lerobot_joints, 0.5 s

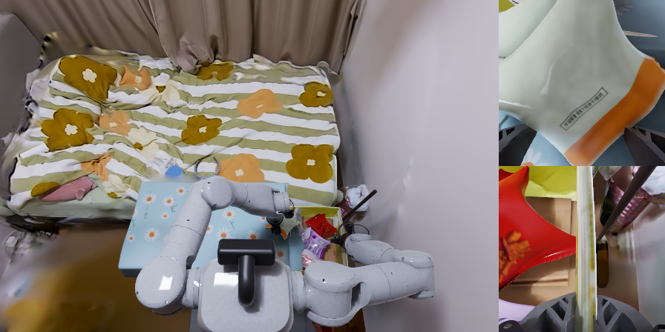R joints -52 -18 -10 -82 95 2 -11, 308 -435 -60, 42 -1 -91, -2 -100 0, 8. L joints 4 -105 49 -66 -97 42 -6, 345 -111 21, 1 -5 -100, -99 -12 0, 61. Camera -102 -13 1311, 50 1 -86, 2 -100 0
{"right_j1.pos": -52.2, "right_j2.pos": -18.2, "right_j3.pos": -9.9, "right_j4.pos": -82.3, "right_j5.pos": 95.0, "right_j6.pos": 2.1, "right_j7.pos": -10.7, "right_grip.pos": 10, "left_j1.pos": 4.4, "left_j2.pos": -104.7, "left_j3.pos": 48.5, "left_j4.pos": -66.2, "left_j5.pos": -97.1, "left_j6.pos": 42.1, "left_j7.pos": -6.0, "left_grip.pos": 78}

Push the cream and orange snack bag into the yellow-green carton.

{"right_j1.pos": -52.2, "right_j2.pos": -18.2, "right_j3.pos": -9.9, "right_j4.pos": -82.3, "right_j5.pos": 95.0, "right_j6.pos": 2.1, "right_j7.pos": -10.7, "right_grip.pos": 0, "left_j1.pos": 7.1, "left_j2.pos": -110.3, "left_j3.pos": 49.2, "left_j4.pos": -57.4, "left_j5.pos": -95.0, "left_j6.pos": 43.4, "left_j7.pos": -11.3, "left_grip.pos": 79}
